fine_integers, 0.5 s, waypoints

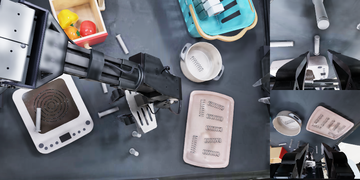R -71 -239 175, -14 45 -88, -96 -29 0, 32. L -104 101 42, -13 35 -93, -94 -33 1, 34. Camera -120 202 715, 10 -22 -97, -3 -97 22
-7128,-23918,17532,-22515,16669,5612,3188,-10411,10066,4204,-23565,16787,4646,3356

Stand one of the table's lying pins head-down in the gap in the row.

-7116,-23905,17533,-22508,16673,5611,3184,-10020,10024,1017,-23609,16831,4624,3380
